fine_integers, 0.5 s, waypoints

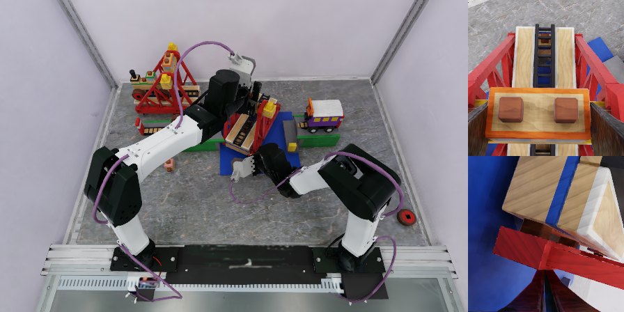R 373 -62 41, 76 43 -49, 51 9 86, 0. L 446 -9 240, 84 -42 -34, -45 -89 0, 63. Camera -110 4 850, 49 3 -87, 1 -100 -3
37308,-6156,4135,13882,19571,12625,0,44634,-879,24033,23125,-5459,16211,6345

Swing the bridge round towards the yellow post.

37493,-4827,4717,13686,19655,13050,0,44638,-876,24036,23115,-5475,16231,6026
